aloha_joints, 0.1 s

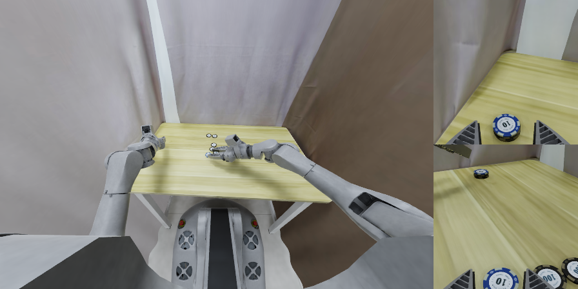R joints -53 -42 -37 -106 30 -30 26, 403 46 34, 42 76 -50, 88 -48 1, 45. L joints 77 11 -8 -126 -29 58 28, 469 369 81, 83 26 -50, 30 -96 0, 51. Base. Camera -110 25 571, 74 -1 -68, 0 -100 1
[1.344, 0.185, -0.140, -2.202, -0.507, 1.006, 0.495, 0.43, -0.930, -0.728, -0.654, -1.857, 0.522, -0.525, 0.456, 0.38, 0.000, 0.000, 0.000]

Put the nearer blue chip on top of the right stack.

[1.344, 0.185, -0.140, -2.202, -0.507, 1.006, 0.495, 0.43, -0.903, -0.709, -0.668, -1.828, 0.518, -0.528, 0.470, 0.38, 0.000, 0.000, 0.000]
